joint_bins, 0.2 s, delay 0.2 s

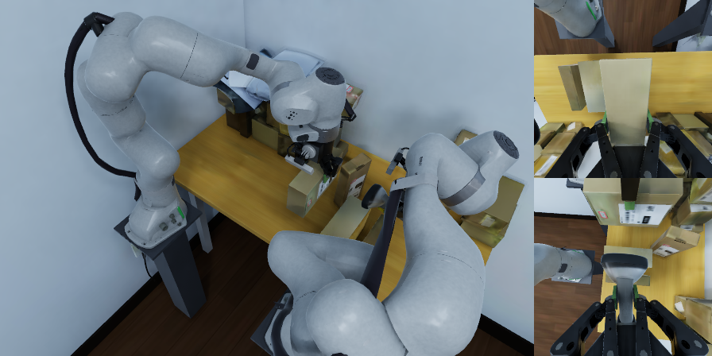R joints 26 -60 -48 -154 -15 100 -94, 272 -359 303, -5 44 -90, 99 12 0, 32. L joints -8 -11 -49 -128 -9 120 128, 263 -123 283, 0 1 -100, -3 100 1, 67. Camera -408 -445 1113, 52 39 -76, 60 -80 0

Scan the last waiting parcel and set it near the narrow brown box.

133 136 127 121 126 144 131 1 127 128 129 128 128 128 128 78
